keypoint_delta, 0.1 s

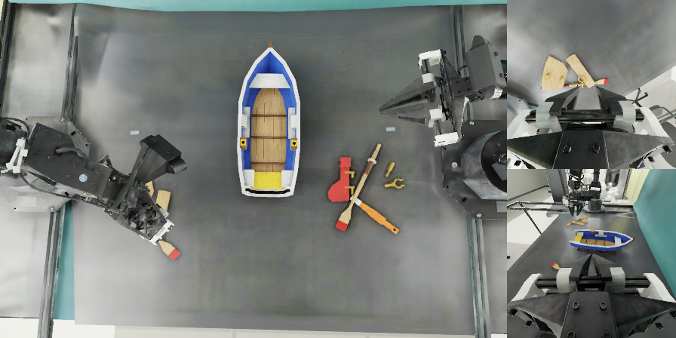R 208 641 217, -93 34 -11, -12 -2 99, 2. L -224 742 41, 9 98 -18, 76 -18 -62, 36. Camera 816, -3 98 18, 100 3 0

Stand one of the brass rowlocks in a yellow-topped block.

R500500500501500496499500504 L500501500496502502502500497
